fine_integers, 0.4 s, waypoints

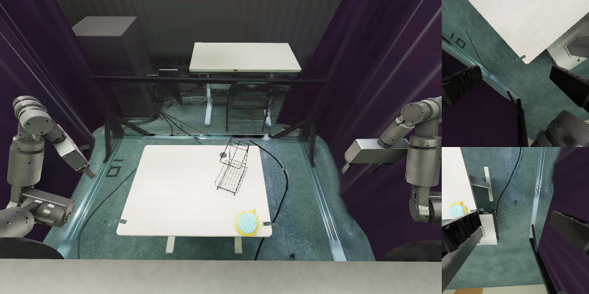R 475 -541 396, 1 -4 -100, -1 -100 4, 96. L 475 530 402, -1 -1 -100, -69 -72 1, 96. Base. Camera 62 2 1036, 64 0 -77, 1 -100 0
47453,-54075,39579,31056,-92,171,9600,47491,53008,40237,29053,-11696,-144,9600,0,0,0

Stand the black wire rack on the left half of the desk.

47459,-54053,39571,31058,-78,154,9600,47500,53002,40262,29060,-11685,-150,9600,1999,-262,0
